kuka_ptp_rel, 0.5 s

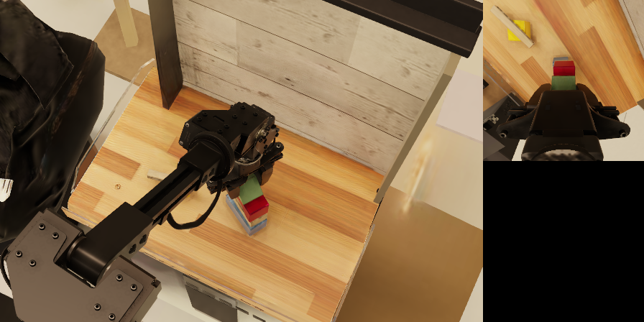R joints -8 5 28 1 57 -63, 281 -39 105, 0 0 -100, 81 -59 0, 28. Camera 9 -160 886, 35 16 -92, 42 -91 0

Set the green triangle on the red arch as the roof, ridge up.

PTP_REL {A1 -0.60, A2 -0.11, A3 0.36, A4 0.01, A5 -0.25, A6 -1.51}
GRIP(17.7)
